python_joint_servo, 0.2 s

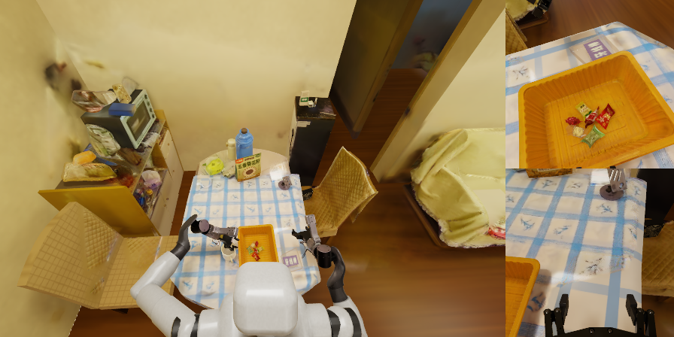R joints -10 28 3 -126 40 58 -12, 454 -246 166, 79 16 -59, 18 -98 -2, 71. L joints -47 48 57 -89 -13 9 -68, 413 111 116, -2 -65 -76, -97 20 -14, 35. Camera -78 46 1254, 68 -3 -74, -3 -100 1
right.servo_j([-0.180, 0.495, 0.055, -2.200, 0.699, 1.018, -0.212])
right.gripper.move(0.071)
left.servo_j([-0.812, 0.834, 0.992, -1.557, -0.230, 0.165, -1.193])
left.gripper.move(0.035)

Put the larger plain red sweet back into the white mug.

left.servo_j([-0.963, 0.721, 1.159, -1.584, -0.063, 0.187, -1.261])
left.gripper.move(0.042)
